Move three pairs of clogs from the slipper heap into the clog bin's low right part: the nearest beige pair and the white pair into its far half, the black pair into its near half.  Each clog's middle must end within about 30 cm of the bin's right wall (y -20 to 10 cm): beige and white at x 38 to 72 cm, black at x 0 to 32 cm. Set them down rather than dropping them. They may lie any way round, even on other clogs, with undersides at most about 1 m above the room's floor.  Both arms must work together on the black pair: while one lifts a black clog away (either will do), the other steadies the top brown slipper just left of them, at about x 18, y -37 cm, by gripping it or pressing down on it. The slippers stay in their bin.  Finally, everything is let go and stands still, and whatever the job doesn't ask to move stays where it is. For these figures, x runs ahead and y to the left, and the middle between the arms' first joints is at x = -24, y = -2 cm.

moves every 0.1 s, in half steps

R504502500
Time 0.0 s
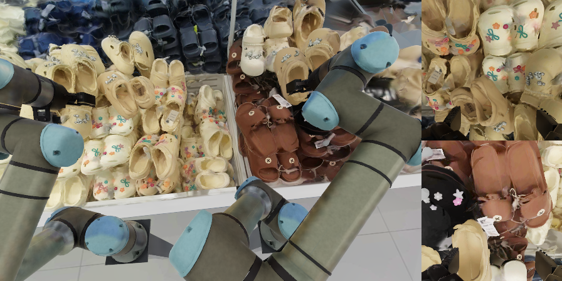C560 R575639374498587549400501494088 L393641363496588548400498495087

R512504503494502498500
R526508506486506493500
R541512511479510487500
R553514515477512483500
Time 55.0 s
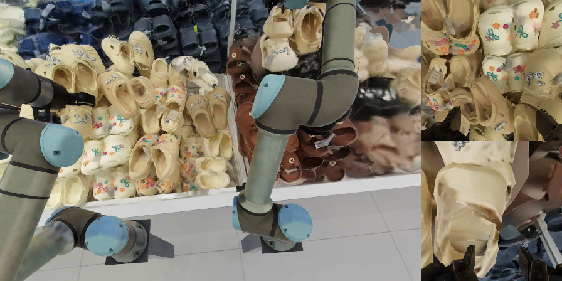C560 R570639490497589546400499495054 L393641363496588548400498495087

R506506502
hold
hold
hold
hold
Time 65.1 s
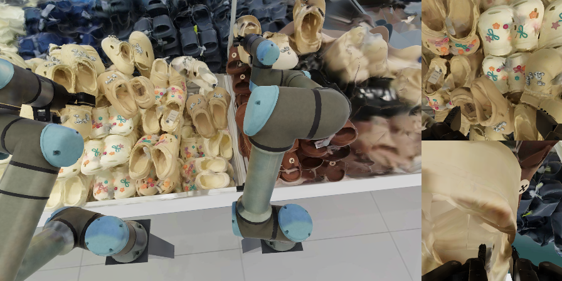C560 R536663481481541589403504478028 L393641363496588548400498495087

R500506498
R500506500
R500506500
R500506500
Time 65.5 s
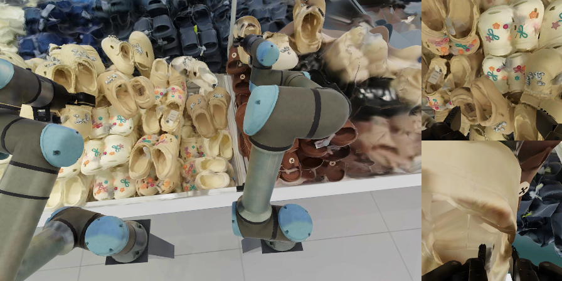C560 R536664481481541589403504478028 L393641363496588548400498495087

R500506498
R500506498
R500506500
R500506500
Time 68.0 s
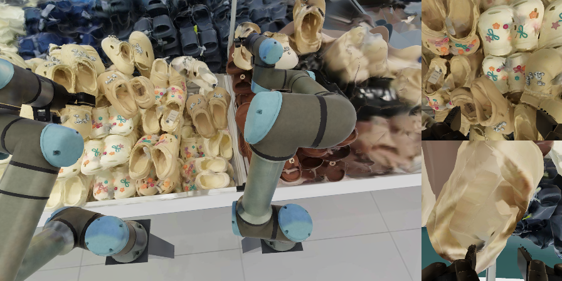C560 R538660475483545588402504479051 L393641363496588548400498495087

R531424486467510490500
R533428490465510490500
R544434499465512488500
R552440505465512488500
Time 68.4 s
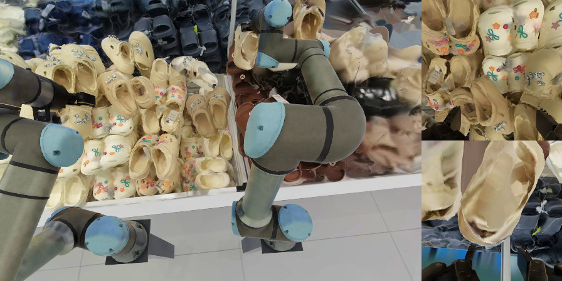C560 R545647473492564576401506485051 L393641363496588548400498495087

R561448512465512488500
R569456516465512490500
R573460516463512490500
R573460516463512490500
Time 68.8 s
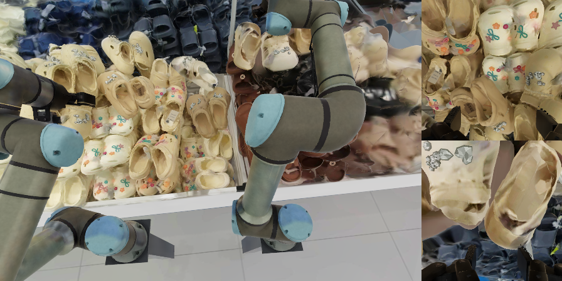C560 R558636475503582557401510491051 L393641363496588548400498495087

R545476513476506493500
R520494507490502497500
R500506502
hold
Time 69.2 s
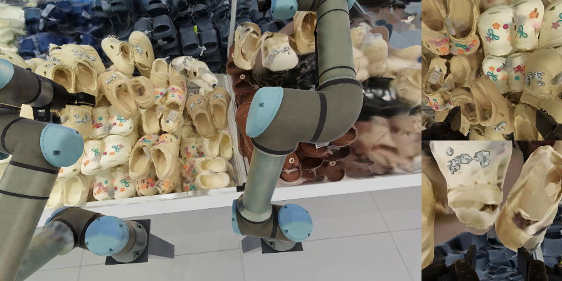C560 R562633476506586551401512492051 L393641363496588548400498495087

R500504502
R500504502
hold
hold
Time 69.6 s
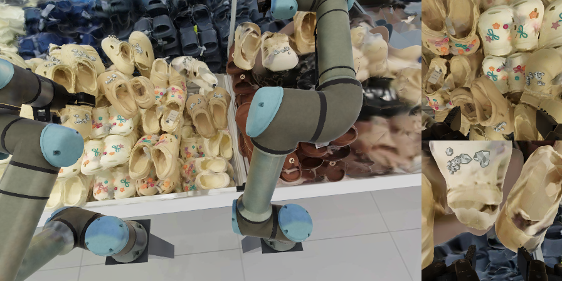C560 R562634477506586551401512492051 L393641363496588548400498495087

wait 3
R511510509496500498500
R538536526487500491500
R571570546471498484500
R597598552461496482500
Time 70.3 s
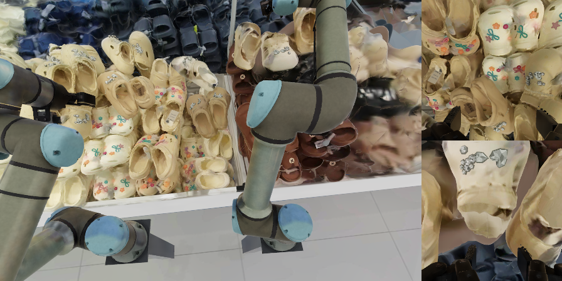C560 R570642482511591541402517490051 L393641363496588548400498495087

R601610546457494481500
R592602530461494486500
R561572516473496490500
R530534506486498495500
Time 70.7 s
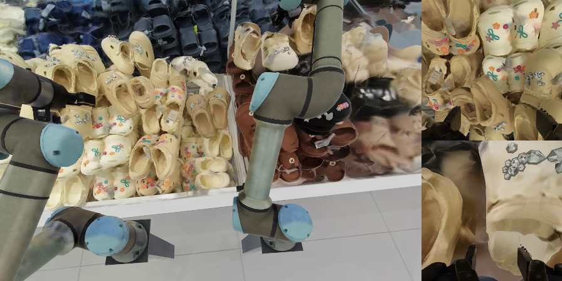C560 R585658487518596521404522482051 L393641363496588548400498495087

R508510500
hold
hold
hold
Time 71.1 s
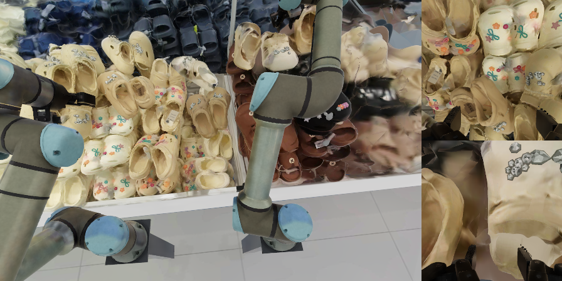C560 R585659488519596520404522482051 L393641363496588548400498495087

hold
R502510500500502500500
R506520498
R506524498500504500500
R508522500
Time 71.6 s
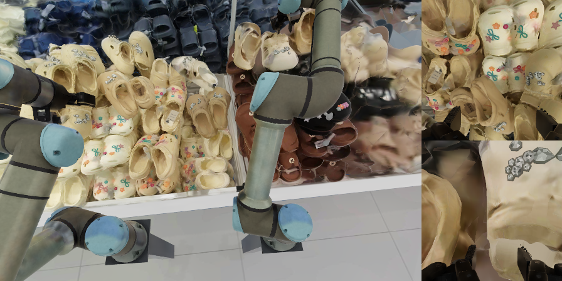C560 R586662488519596519404522483051 L393641363496588548400498495087

R508526502
R506522502
R506520502
R506520504
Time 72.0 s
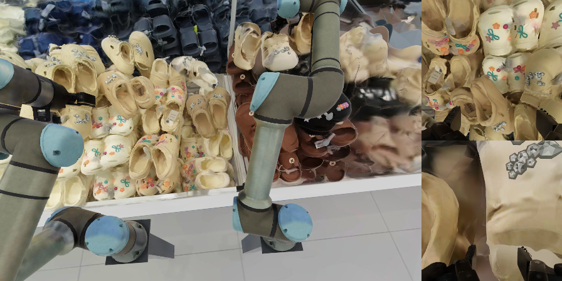C560 R587667488519596519404522484051 L393641363496588548400498495087

R506520504
R506520504
R506524504
R506526504
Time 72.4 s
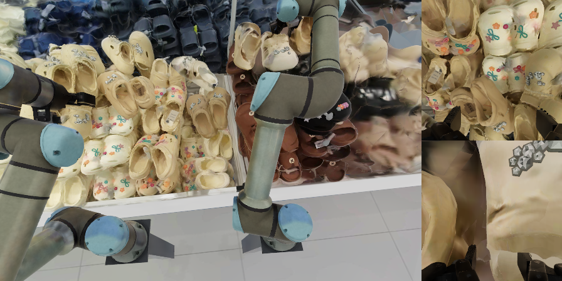C560 R588671489519596520404523484051 L393641363496588548400498495087

R504518504
R504514502
R504510502500502500460
R502508500500502500460
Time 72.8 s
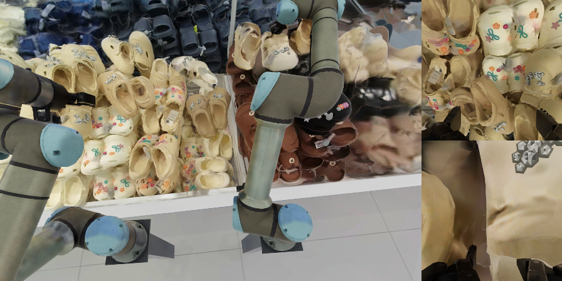C560 R588673489519596519404523484041 L393641363496588548400498495087

R502502500500502500460
R500502500500500500468
R500502500500500500472
R500502500500500500472
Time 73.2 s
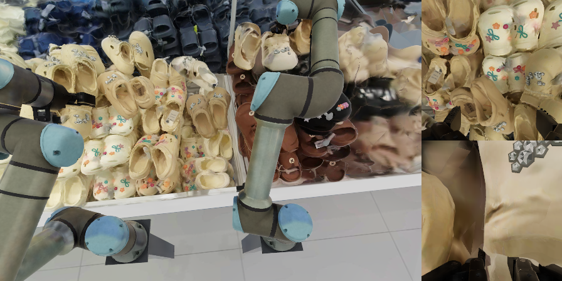C560 R588673489520596520404523484028 L393641363496588548400498495087

R500500500500500500472
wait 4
R501472488
R501444478
R501422450502512504490
R498420434504522506490
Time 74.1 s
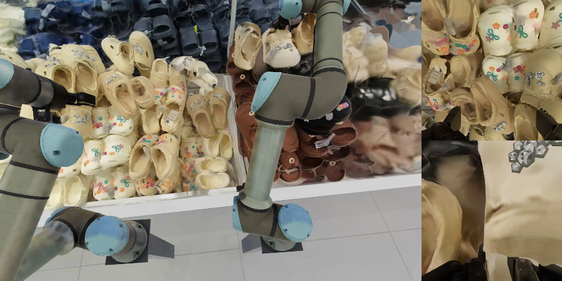C560 R588665486519596519404522486028 L393641363496588548400498495087

R495424410505536510490
R492426403505538510490
R482426399507542512490
R472426404507542510490
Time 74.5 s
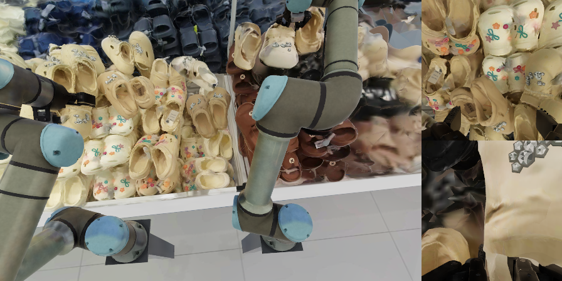C560 R586650466517597518402515513028 L393641363496588548400498495087

R455428413507544510490
R443430418505542510490
R426430425505542512490
R420432427505542512490
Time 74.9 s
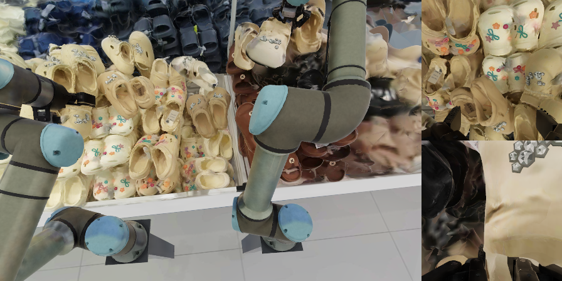C560 R575638451515597517409507540028 L393641363496588548400498495087

R414432431507542512490
R414430431507540510490
R414430431507542510490
R416432431505542510490
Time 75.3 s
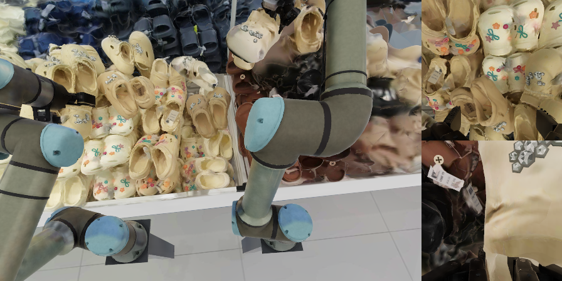C560 R559626439513598517422499563028 L393641363496588548400498495087

R416430431507542512490
R414430431507540512490
R414430431507542512490
R414432431505542510490
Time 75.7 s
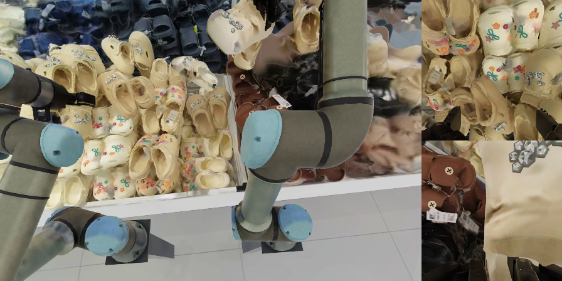C560 R546615428510598518439492579028 L393641363496588548400498495087

R416432431505542510490
R414432431507542510490
R416430431507542510490
R416432431507542512490
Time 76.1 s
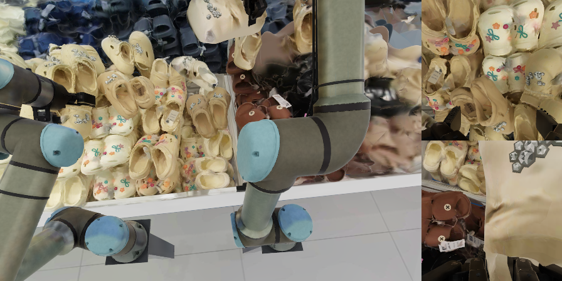C560 R528600413508598519467485593028 L393641363496588548400498495087

R447456457504526508490
R477486485502510504490
hold
hold
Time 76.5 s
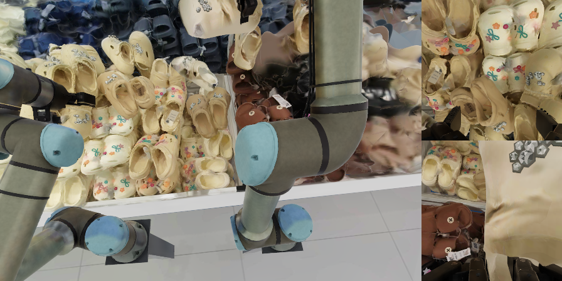C560 R524597410507598520475483595028 L393641363496588548400498495087

hold
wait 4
R495526518494502500490
R480602561482508497490
R459710612466516494490
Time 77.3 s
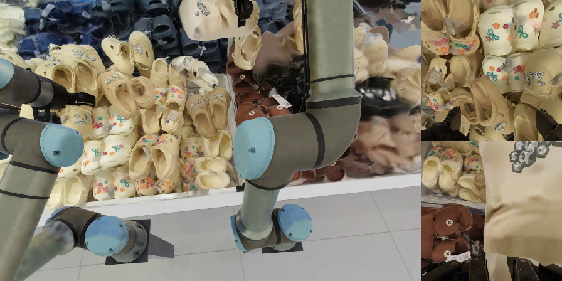C560 R521608416509599513477489597028 L393641363496588548400498495087

R442812635455522487490
R459724586469514490490
R458756564467516488490
R455802543461518484490
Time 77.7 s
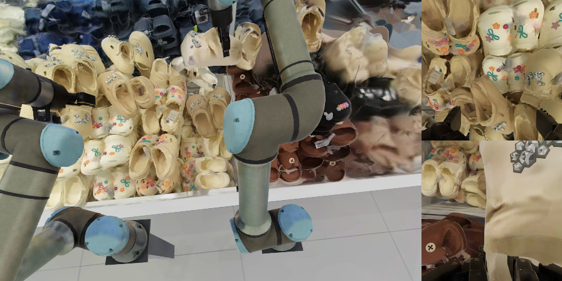C560 R514646431514599494486508599028 L393641363496588548400498495087

R462766534465516486490
R470734504471512484490
R477712489475512484490
R479714483475512482490
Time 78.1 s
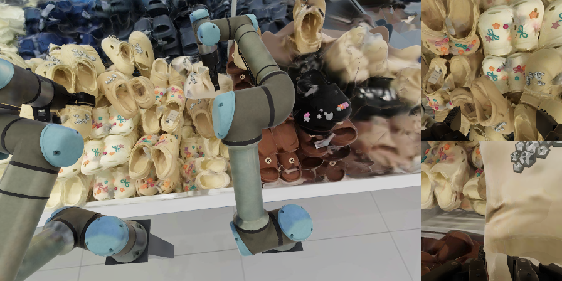C560 R507703434523592467500534594028 L393641363496588548400498495087

R493594488489504491490
R498526496
R500504500
R500504500
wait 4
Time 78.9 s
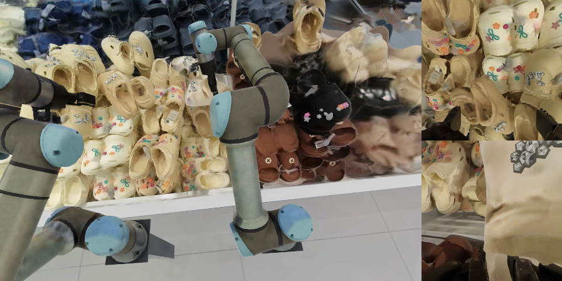C560 R506710433525590464502536593028 L393641363496588548400498495087

hold
hold
hold
R500502500 L500500500500500500460
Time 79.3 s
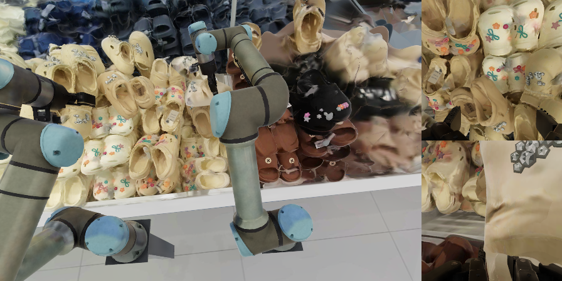C560 R506710433526590464502537593028 L393641363496588548400498495087

R500504500 L500500500500500500460
R500506500 L500500500500500500460
R500508500 L500500500500500500460
R500508500 L500500500500500500460
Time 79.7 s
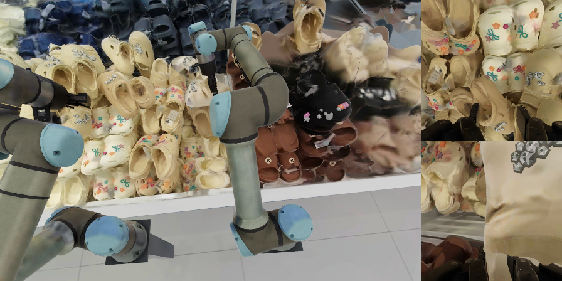C560 R506711433526590464501536593028 L393641363496588548400498495040

R500506500 L500500500500500500460
R500506498 L500500500500500500468
R500506498 L500500500500500500484
R500506500 L500500500500500500493
